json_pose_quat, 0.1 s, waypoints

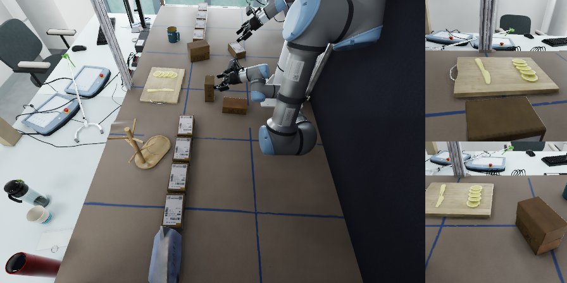R 290 -229 245, 72 -1 -69, -1 -100 0, 88. L 416 71 130, 84 -24 -49, -21 -97 12, 87. Camera 408 1111 1003, 1 -57 -82, -100 -3 1
{"right": {"position": [0.290, -0.229, 0.245], "rotation": [0.001, 0.919, -0.006, 0.394], "gripper": 0.088}, "left": {"position": [0.416, 0.071, 0.130], "rotation": [0.105, 0.861, -0.064, 0.494], "gripper": 0.087}}

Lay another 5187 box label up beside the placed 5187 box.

{"right": {"rotation": [0.003, 0.920, -0.002, 0.391]}, "left": {"position": [0.420, 0.064, 0.128], "rotation": [0.094, 0.862, -0.057, 0.495], "gripper": 0.088}}
